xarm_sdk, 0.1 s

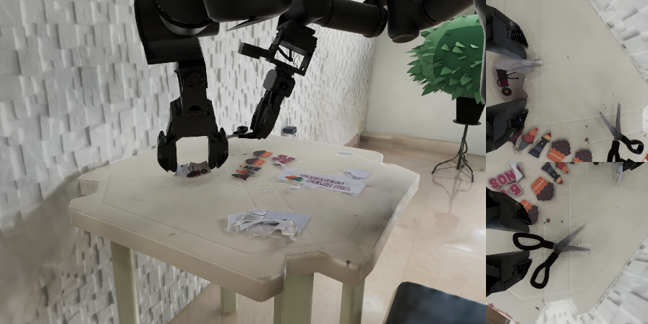R 500 -129 41, 29 27 -92, 69 -72 0, 31. L 514 128 21, 28 -31 -91, -74 -68 0, 65. Camera 40 716 305, 48 -81 -34, -86 -51 0
right.set_servo_cartesian([500.2, -129.2, 41.2, 179.9, -23.4, 43.7])
right.set_gripper_position(316)
left.set_servo_cartesian([514.2, 128.1, 21.4, -180.0, -24.7, -47.3])
left.set_gripper_position(668)

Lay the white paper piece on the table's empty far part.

right.set_gripper_position(60)
left.set_servo_cartesian([516.9, 127.4, 28.6, -179.7, -25.1, -47.5])
left.set_gripper_position(476)
